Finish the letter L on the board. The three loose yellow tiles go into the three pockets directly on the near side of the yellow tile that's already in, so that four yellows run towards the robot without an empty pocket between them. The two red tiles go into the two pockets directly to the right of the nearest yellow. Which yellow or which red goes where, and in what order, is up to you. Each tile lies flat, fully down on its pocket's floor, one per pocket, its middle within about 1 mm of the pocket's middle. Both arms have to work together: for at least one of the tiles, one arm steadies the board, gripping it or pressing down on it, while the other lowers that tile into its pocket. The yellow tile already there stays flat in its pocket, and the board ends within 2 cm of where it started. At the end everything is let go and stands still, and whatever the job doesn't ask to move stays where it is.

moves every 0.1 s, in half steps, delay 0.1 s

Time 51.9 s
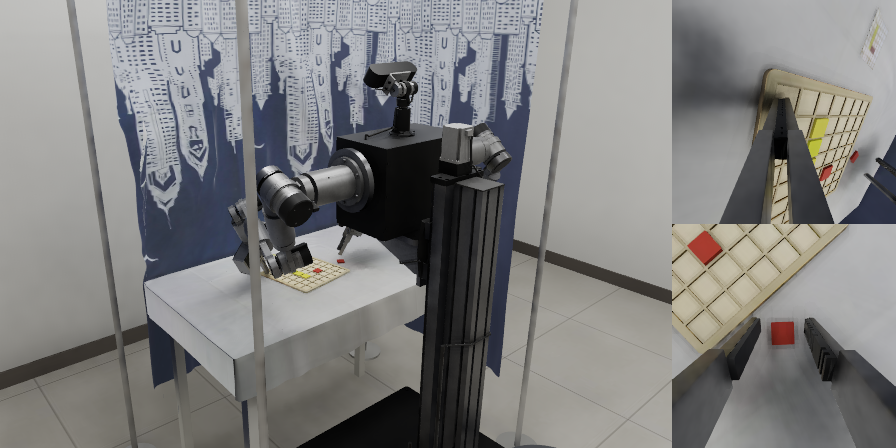C519 R504696736458591497488497599036e592659713 L443702708523584550536445575000e463652612

R500516500498498506500 L501504496
R500512500499500504500 L501504496
R501506498 L500504497
L501504498
L503504497
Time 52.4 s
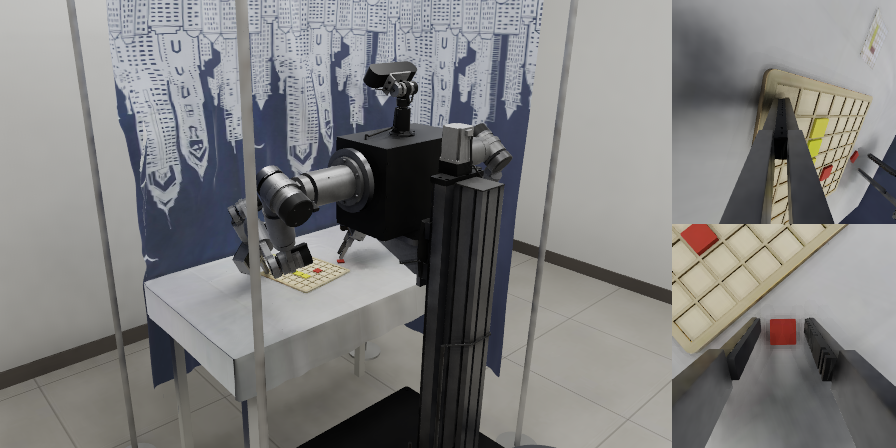C519 R505699736455589495487498599036e596661711 L443702708523584550536445575000e463652612

L500504497
L500504497
L500504497
L500504497
L501504496
L500504497
L500504497
L501504498
L503504497
L500502497
R500508500499498502500 L500504497
R498518499499498504500 L501504496
R500518500498498506500 L500504497
R500514500 L500504497
R500512500 L501504496
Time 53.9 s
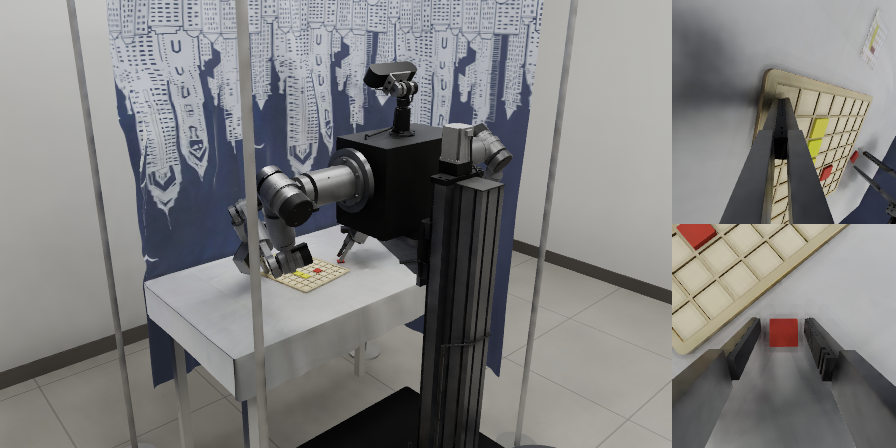C519 R504701736452587494485499599036e598662710 L443702708522584550536445575000e463652612

R500508500499500502500 L501504496
R500504500 L500504497
L500504497
L500504497
L501504496
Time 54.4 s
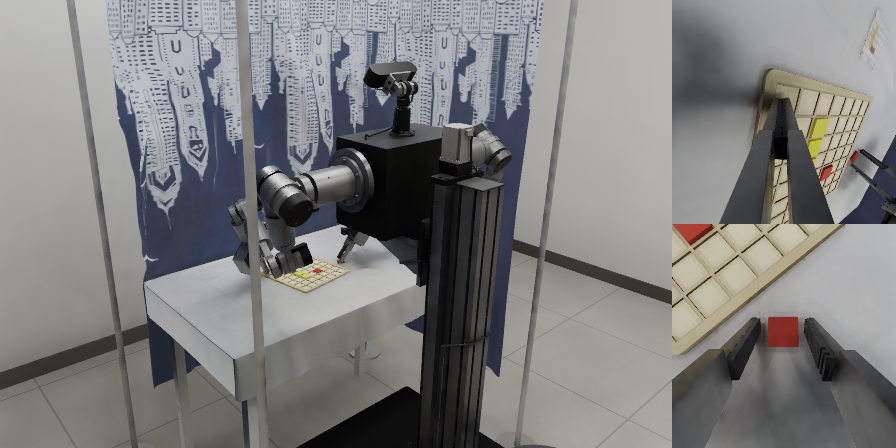C519 R504703736451587493485499599036e599662710 L443702708523584550536445575000e463652612

L501504496
L500504497
L500504497
L500504497
L500504497
L503504497
L503504497
L500504497
L500504497
L500504497
R500502500 L500504497
L500504497
L501504496
L500504497
L501504498
L503504497
L500504497
L500504497
L500504497
L500504497
L500504497
L500502497
L501502496
L501504496
L500504497
L500504497
R500500500499500502476 L501504498
R500500500499500502476 L500504497
R500500500500500500486 L500504497
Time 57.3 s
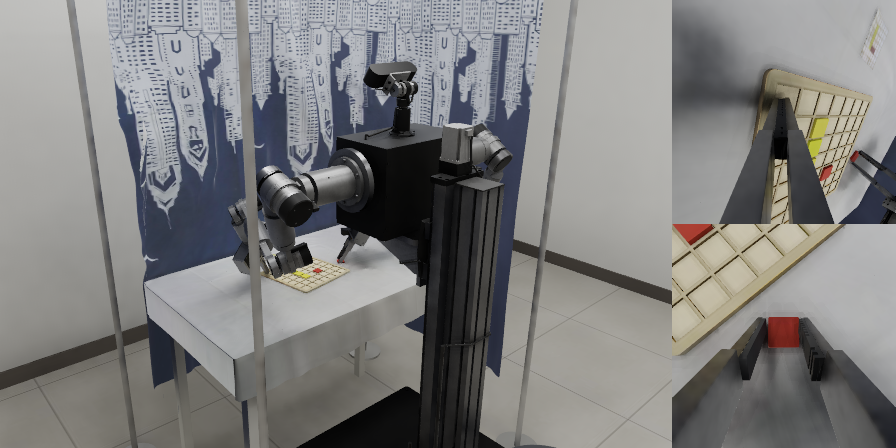C519 R504703736451587493485500599025e599663710 L443702708523584550536445575000e463652612

R500500500500500500490 L500504497
R500500500500500500490 L500504497
R502500501500500500490 L501504498
R500484500 L501502498
R500468500 L500504497
R485454480498480496490 L501504496
R467442462495462491490 L501504496
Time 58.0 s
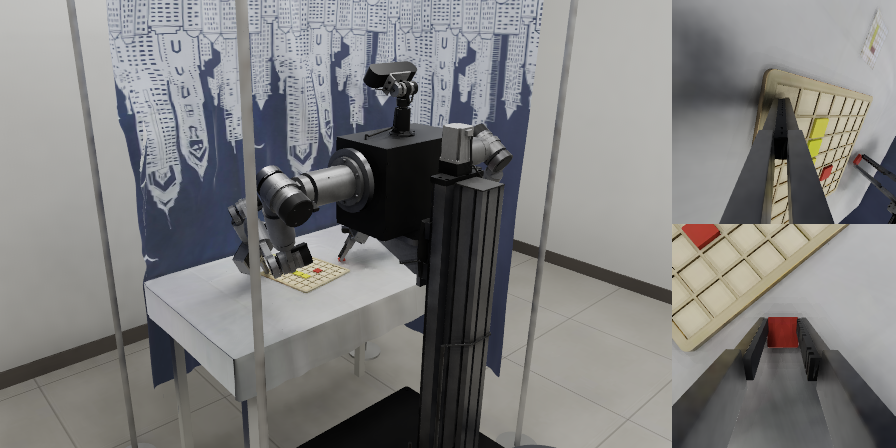C519 R505699735452587491483501598024e596661711 L443702708523584550536445575000e463651612

R445450438495450488490 L500504497
R430466418494444485490 L500504497
R425480411494444485490 L501504496
R426488414493446486490 L500504497
R441500430493456489490 L501504498
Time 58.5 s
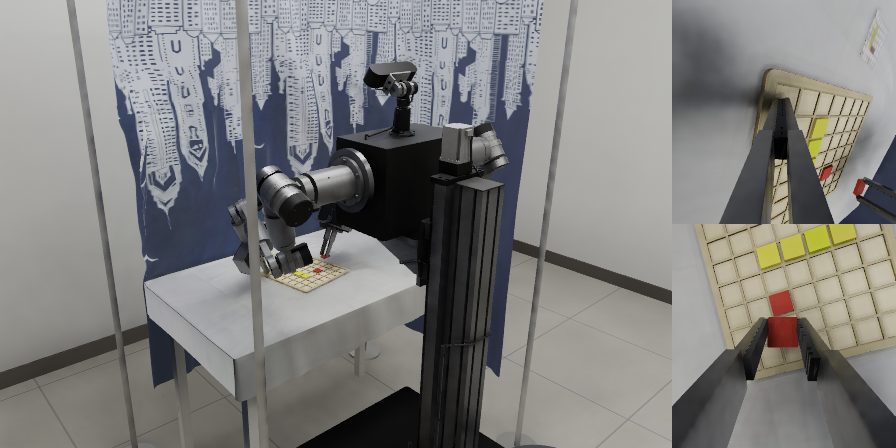C519 R489691716473591468440511580024e572647719 L443702708522584550536445575000e463652612

R454506446495466491490 L501504498
R472516468498480499490 L500504497
R483520483502490510490 L500504497
R495524493501498514490 L501504496
R500520497500500513490 L501504496
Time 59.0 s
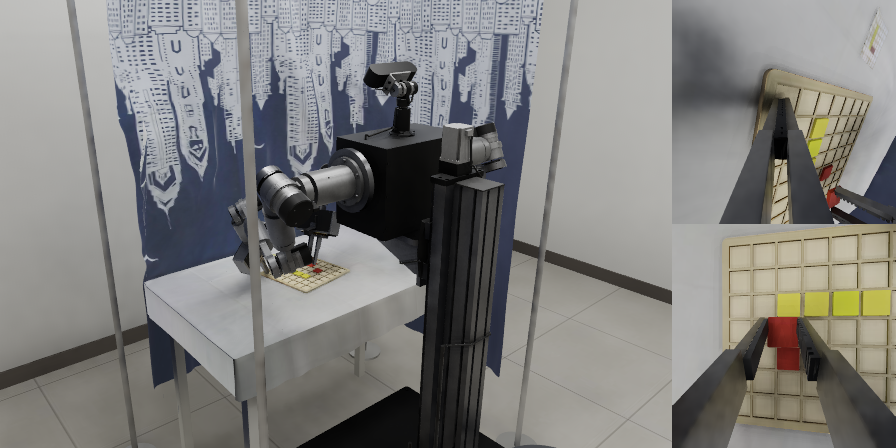C519 R480694706482590461424512564024e559637716 L443702708523584550537445575000e463651612

R502516501499500510490 L500504497
R502512501501502508490e514522483 L500504497
R502506501e504514485
L500504497
L500504497
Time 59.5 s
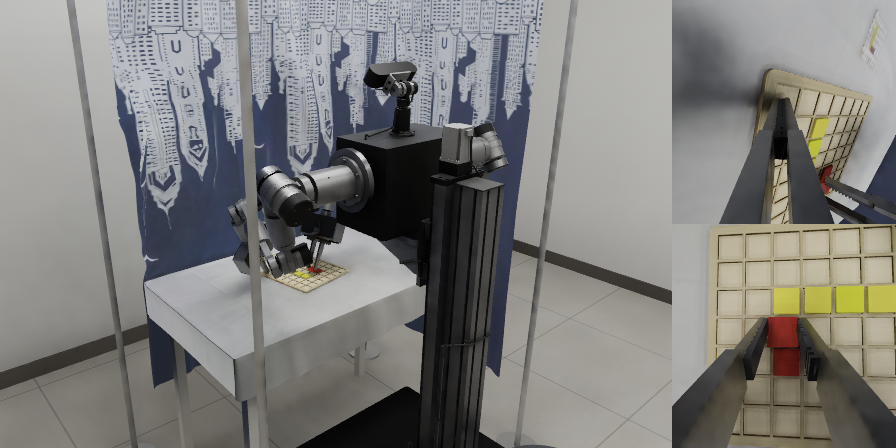C519 R481698706475589462424507565024e564644713 L443702708523584550536445575000e463652612

L501504496
L501504496
L500504497
L500504497
L503504497
L500504497
L500504497
L501504496
L500504497
L500504497
R498508499500500503490 L501504496
R496516499501500508490 L503504497
R497518500499500510490 L500504497
R500516500501500508490 L500504497
R500510500500502506490 L500504497
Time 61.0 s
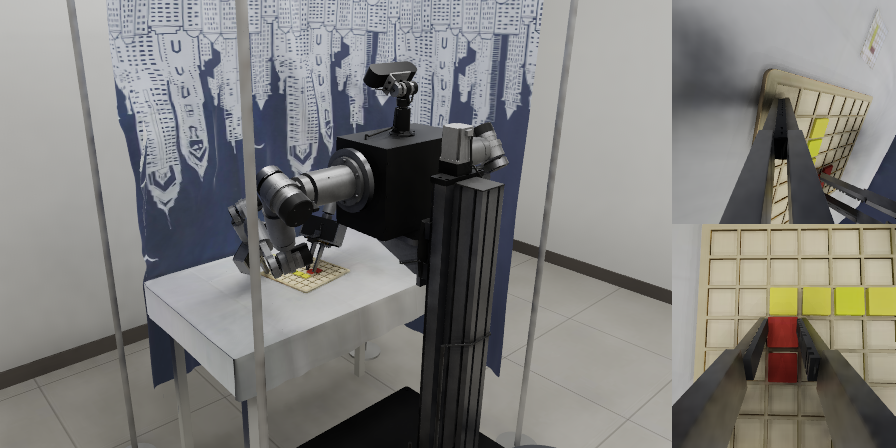C519 R480700706470588462424502565024e567646712 L443702708522584550537445575000e463652612

R500508500500502503490 L500504497
R500504500 L501504496
L501504496
L500504497
hold
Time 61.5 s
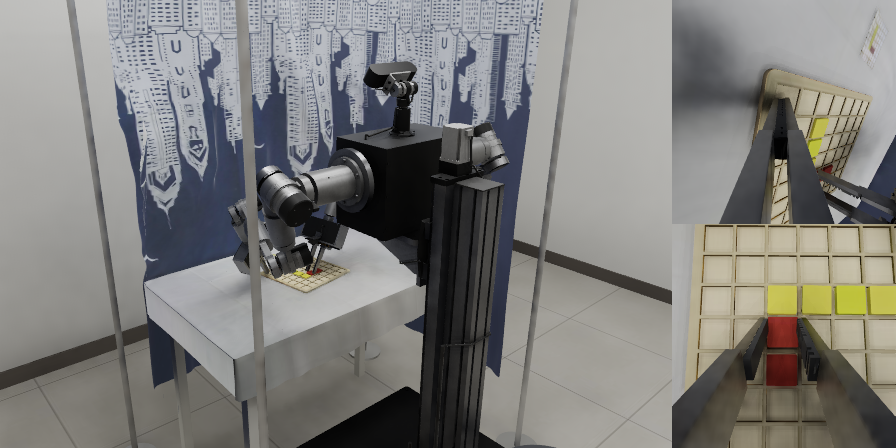C519 R480701706468587463424500565024e568648712 L443702708522584550536445575000e463652612

L501504498
L503504497
L500502497
L500504497
L500504497
L500504497
L501504496
L501504496
L500504497
R500492500500498497490 L501504498
R502484501499498492490 L500504497
R502486501499500492490 L500504497
R497490500 L501504496
R500504500500500503490 L501504496
R500512500501500508490 L500504497
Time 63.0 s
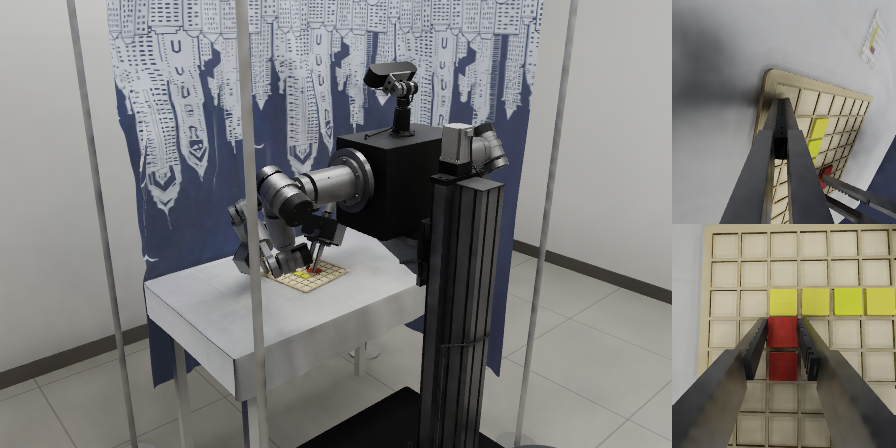C519 R480699706471588462424503565024e566646713 L443702708523584550536445575000e463652612

R500512500502500507490 L500504497
R500510500500500506490 L500504497
R500506500 L500504497
L501504496
L501504496
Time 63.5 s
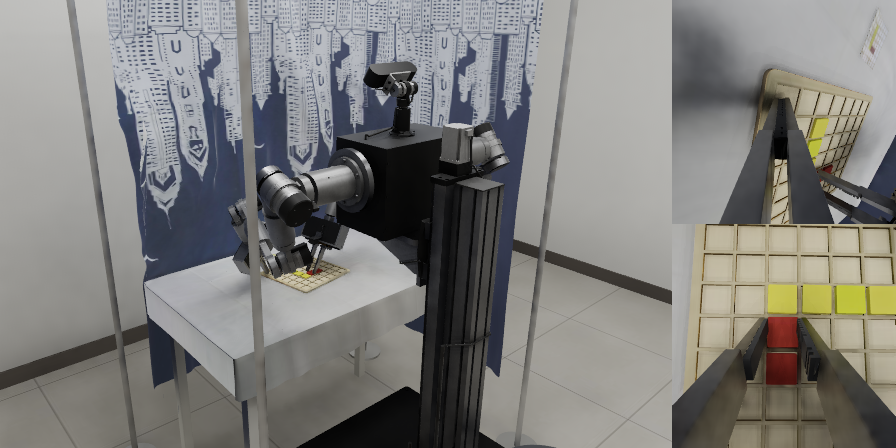C519 R480701706467587463424499565024e569648712 L443702708523584550536445575000e463652612

L500504497
L500504497
L500504497
L503504497
L501504496
L500502497
L501504498
L500504497
L500504497
L501504496
R500492500500500494490 L500504497
R500484500499500489490 L500504497
R500484500499500492490 L500502497
R500490500 L501504496
R500504500500500503490 L503504497
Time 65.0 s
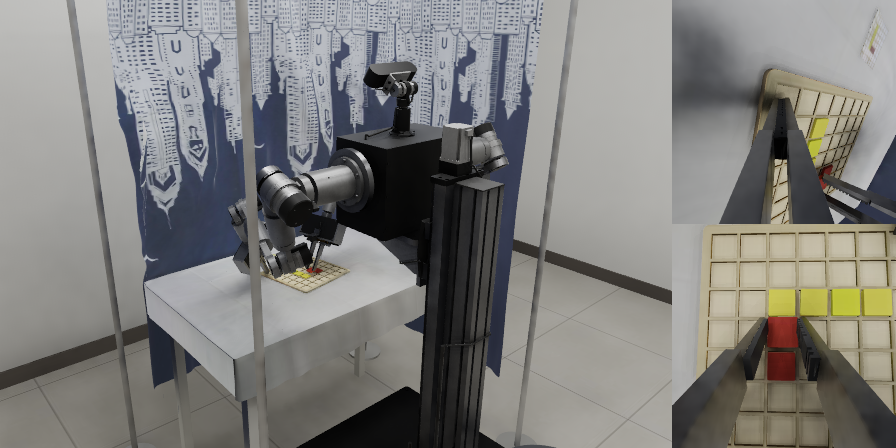C519 R480699706471588462424503565024e566646713 L443702708523584550536445575000e463652612

R498512499502500507490 L500504497
R500514500500500506490 L500504497
R500510500500500506490 L500504497
R500504500 L500504497
L500504497
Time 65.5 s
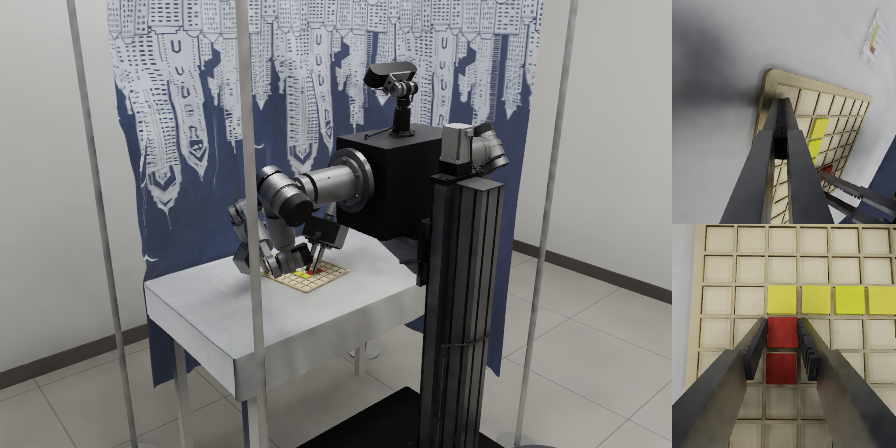C519 R480701706468587463424500565024e568648712 L443702708523584550536445575000e463652612

L501504496
L501504496
L500504497
L500504497
L500504497
L500504497
L500504497
L501504496
L501504496
L500504497
L500504497
R501494498500500494490 L500504497
R501486498498500490490 L501504496
R498486499500500494490 L500504497
R499490502500500497490 L500504497
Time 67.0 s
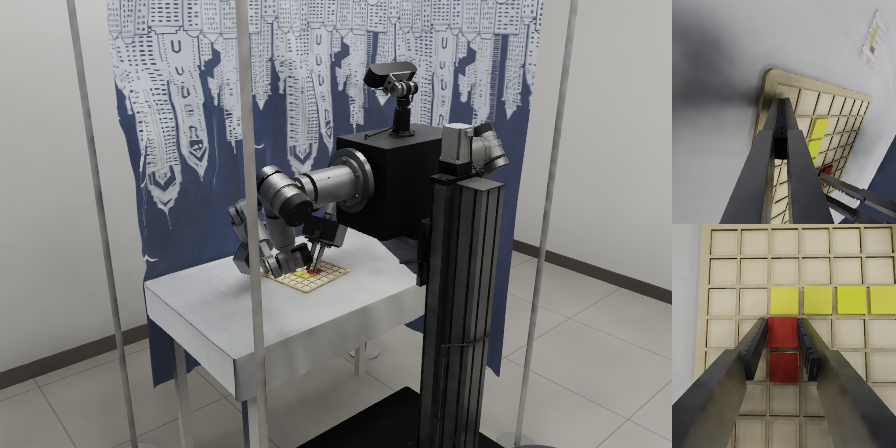C519 R480699706470588462424503565024e567647712 L443702708523584550536445575000e463652612

R500504500502500501490 L500504497
R500512500500500506490 L500504497
R500512500499500507490 L500504497
R500510500500502506490 L503504497
R500506500 L501504496
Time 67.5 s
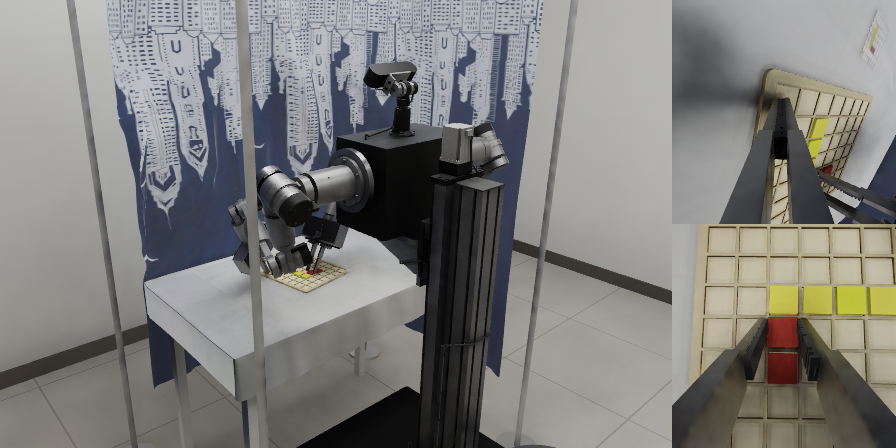C519 R480701706468587462424500565024e568648712 L443702708523584550536445575000e463652612

L500504497
hold
L500504497
L500504497
L500504497
L500504497
L501504496
L500502497
L500504497
L501504496
L500504497
L500504497
R500492500500498494490 L500504497
R500484500499498492490 L500504497
R499484502500500494490 L501504496
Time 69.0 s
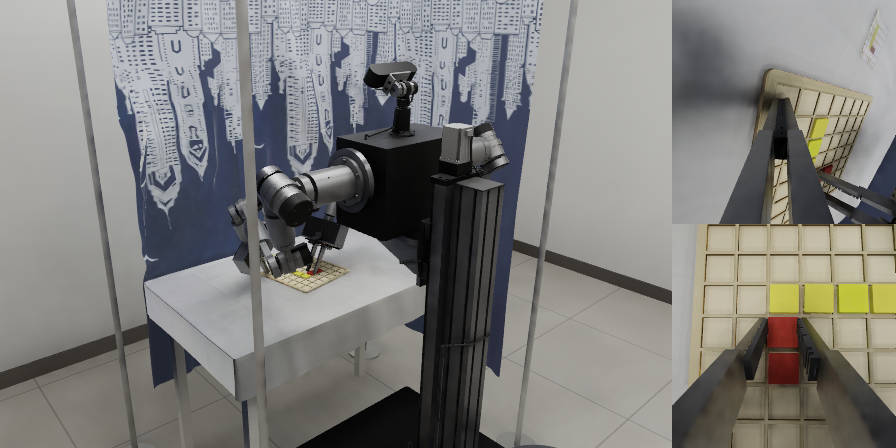C519 R480700706469587462424502565024e568648712 L443702708523584550536445575000e463652612

R500492500500500494490 L503504497
R500504500502500501490 L500504497
R499510502501500508490 L500504497
R500512500499500507490 L501504498
R500510500499502504490 L500504497
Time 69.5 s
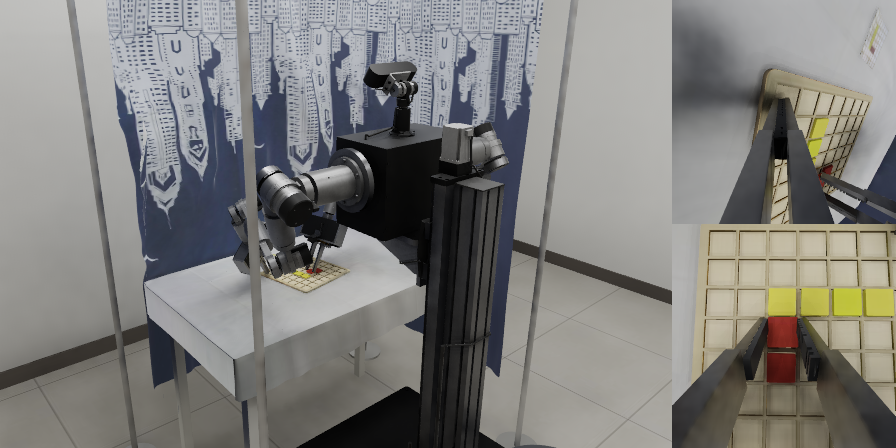C519 R480700706469587462424501565024e567647712 L443702708523584550536445575000e463652612

R500506500 L500504497
L500502497
L500504497
L500504497
L501504496
L501504496
L500504497
L500504497
L500504497
L500504497
L500504497
L500504497
L501504496
L501504496
R501502498 L500504497
L500504497
L500504497
